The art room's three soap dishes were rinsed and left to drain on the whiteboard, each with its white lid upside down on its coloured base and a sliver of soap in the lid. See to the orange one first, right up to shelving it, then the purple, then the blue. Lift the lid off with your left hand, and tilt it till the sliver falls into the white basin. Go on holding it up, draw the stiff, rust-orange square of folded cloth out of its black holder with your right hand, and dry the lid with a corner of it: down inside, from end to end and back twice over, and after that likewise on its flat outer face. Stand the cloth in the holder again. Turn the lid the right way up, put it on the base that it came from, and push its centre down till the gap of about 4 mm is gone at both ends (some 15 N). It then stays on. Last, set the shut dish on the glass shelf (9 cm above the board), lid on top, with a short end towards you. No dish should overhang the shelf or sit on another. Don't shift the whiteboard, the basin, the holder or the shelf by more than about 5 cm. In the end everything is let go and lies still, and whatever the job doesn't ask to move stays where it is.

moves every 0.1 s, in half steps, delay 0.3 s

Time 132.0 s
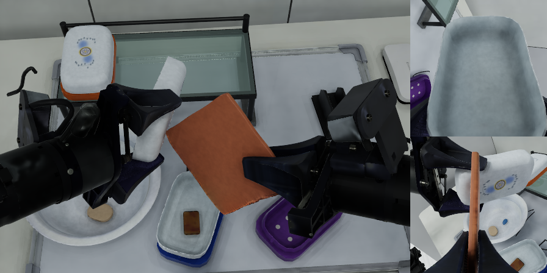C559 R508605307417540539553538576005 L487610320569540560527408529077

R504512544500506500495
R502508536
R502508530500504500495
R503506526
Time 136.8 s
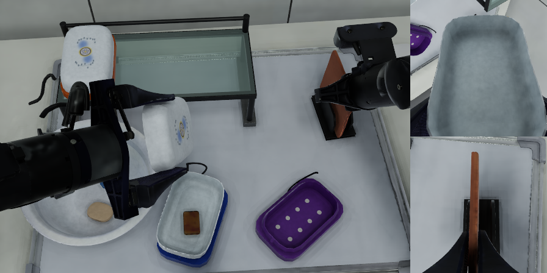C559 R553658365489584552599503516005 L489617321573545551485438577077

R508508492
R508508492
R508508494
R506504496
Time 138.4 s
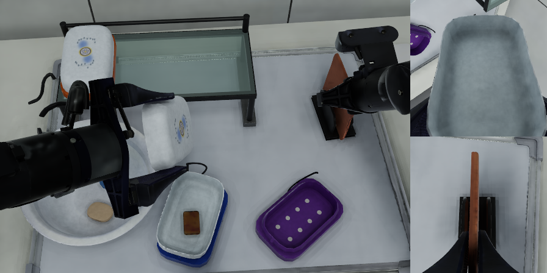C559 R554659364490585552599501516012 L489617322573545551484438577077

R496494504
R496494504
R496494504
R498476498502500500540
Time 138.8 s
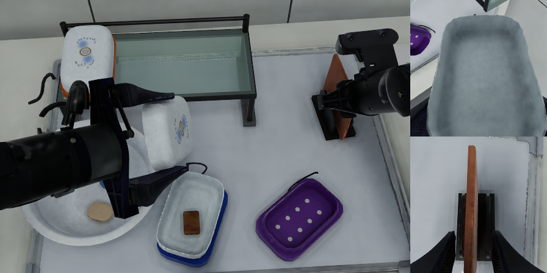C559 R554660364491585552599501516029 L489617322573545551484438577077

R500458492502500500540
R489432473496506510540
R478414459489512519537
R449416443476520541524
R423426434465528558509
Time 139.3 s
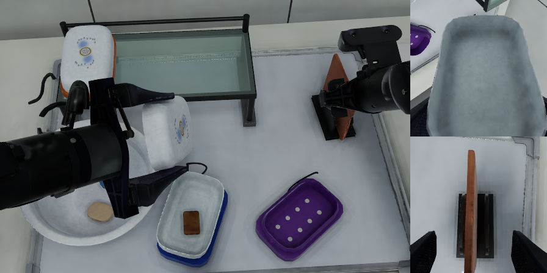C559 R555655363491585552599501515075 L489617322573545551484438577077

R403440429456532570500
R394448427454532574500
R389450428452532574500
R389448430452530574500
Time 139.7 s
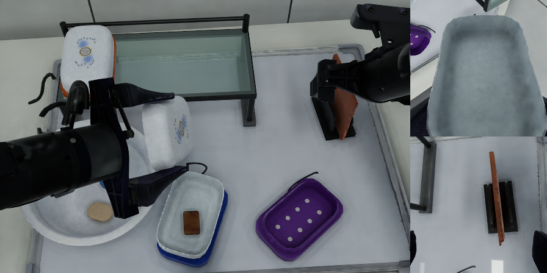C559 R546642354475588541596528499099 L489617322573545551484438577077

R389446432450530574500
R391446434450528574500
R393450435450526570500
R397454435451524568500
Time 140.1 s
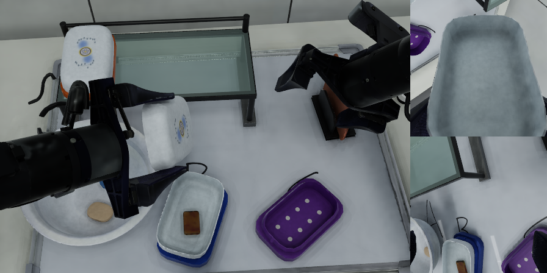C559 R529634343448581527576559471099 L489617322573545551484438577077

R407456441453522562500
R415458448455522558500
R428462456459518550500
R438466465464518544500
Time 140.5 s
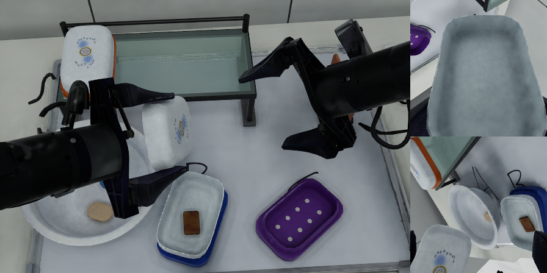C559 R513626334424563518545570445099 L489617322573545551484438577077

R447474475472516535500
R451480482477514529500
R446496493485510519500
R438508501489506513500
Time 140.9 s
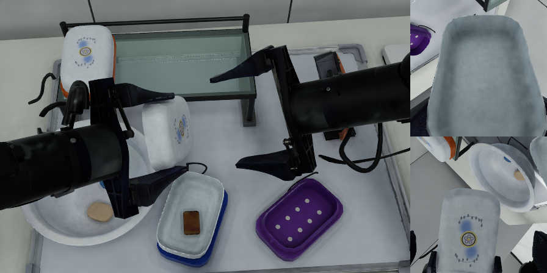C559 R502621327413547515523565428099 L489617322573545551484438577077

R438522507492504508500
R439528513496502504500
R453518514
R465512510
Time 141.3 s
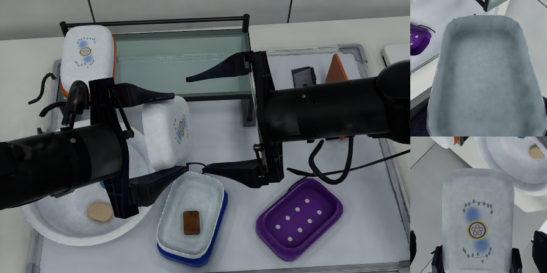C559 R493622326410541515515562423099 L489617322573545551484438577077

R480506507
R490502505
R494500506500502502495
R494500506500502502495
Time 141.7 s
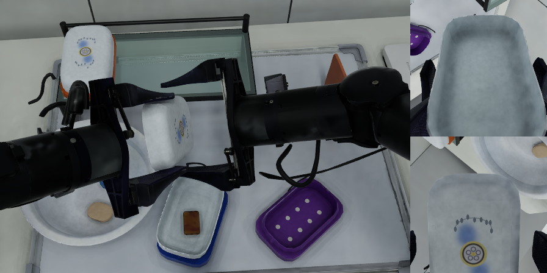C559 R487624327410541515515561422099 L489617322573545551484438577077

R494500506500500502492
R494500504500500502492
R496500502500500502492
R498500500500500502492
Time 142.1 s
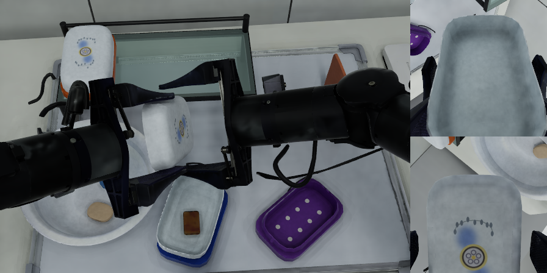C559 R487624328410541516514562422093 L489617322573545551484438577077

R498500500500500502492
R500502500500500500492
R500502500500500500492
R502500500500500500492
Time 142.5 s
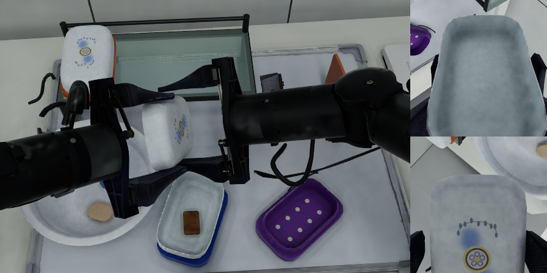C559 R486624328410540516514562423081 L488617322573545551484438577077

R502498500500500500492
R502498500500500500495
R500498498500500500495
R500498498500500500506
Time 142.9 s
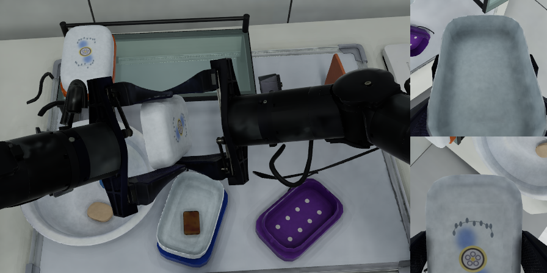C559 R486625328410540516514562423076 L488617322573545552484438577077

hold
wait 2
L500500498500500500525
L500500498500500500525
L500500500500500500516
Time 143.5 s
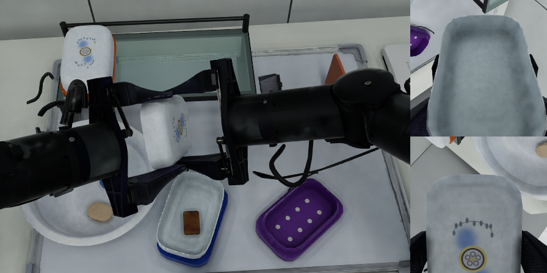C559 R486625328410540516514562423075 L488617322573545552484438577077

hold
hold
hold
hold
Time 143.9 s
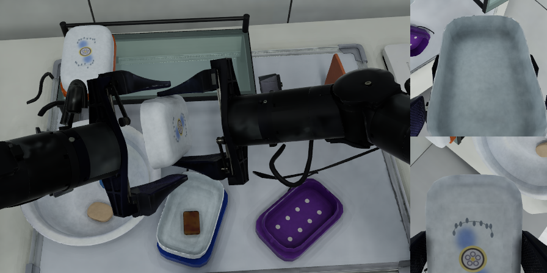C559 R486624328410540516514562423076 L488617322573545552484438577100

L488494493
L475490487
R508508498498500494500 L459488474504506506500
R514516499499498490500 L450484463511512513500
R530532496499498476500 L464498460523526529500
R546546496500498466500 L482512463534538544500
R560554497500498458500 L494526468541548552500
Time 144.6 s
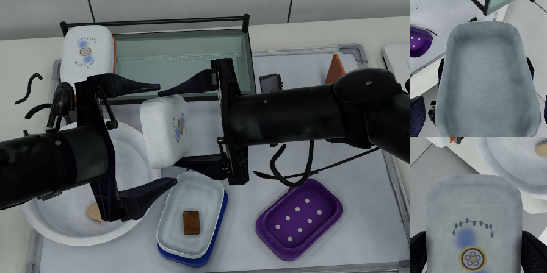C559 R487625327410541515515561422076 L483615319573546551486437576100

R566560499500498454500 L500528470545552556500
R570562500500498452500 L501526472547554556500
R570560500500496452500 L503524474549556557500
R570558500500496452500 L503524478549556555500
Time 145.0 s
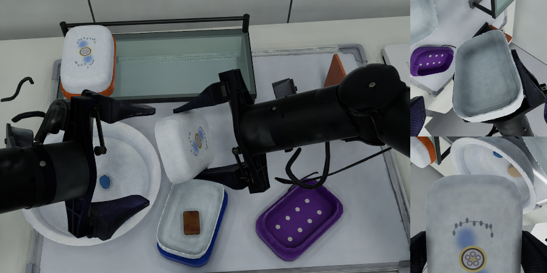C559 R495633326420559513529556422076 L481620314570556544520425563100

R570556498498496452500 L503524480549558555500
R570554498498498452500 L503526480547558554500
R568554495499498450500 L503528482547558552500
R568556495499496450500 L503530484545556552500
